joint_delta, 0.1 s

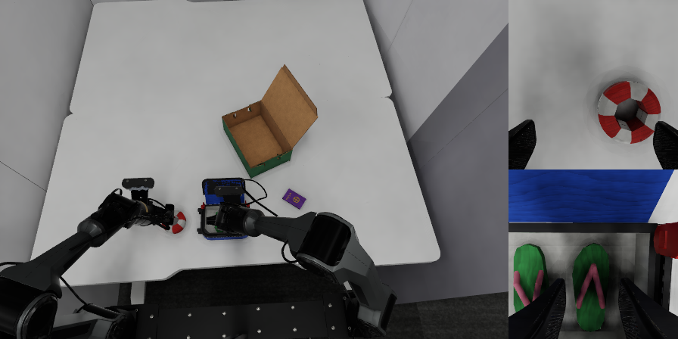R joints 58 121 -74 -22 42 74, 262 13 29, 26 0 -97, -2 -100 -1, 37. L joints -19 84 -40 10 35 -24, 268 235 90, 26 -1 -97, -5 -100 0, 90. Camera -21 -36 939, 44 -2 -90, -5 -100 -1

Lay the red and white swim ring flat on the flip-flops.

R502445460533591456499 L500500500500500500499
